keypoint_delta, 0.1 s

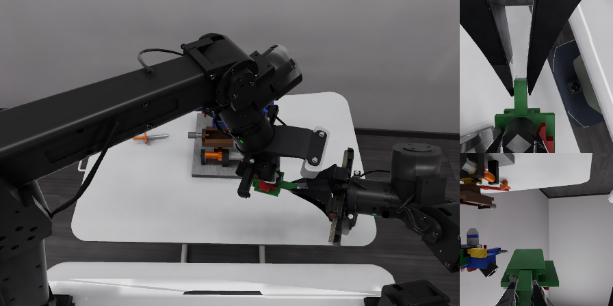R 133 491 201, -86 42 29, -33 -1 -95, 10. L 90 469 217, 42 89 -18, -35 -2 -94, 23. Camera 700, 3 88 48, 100 -3 0

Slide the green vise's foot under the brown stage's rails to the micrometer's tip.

R500500500497499491503500510 L494501503501505526484504483
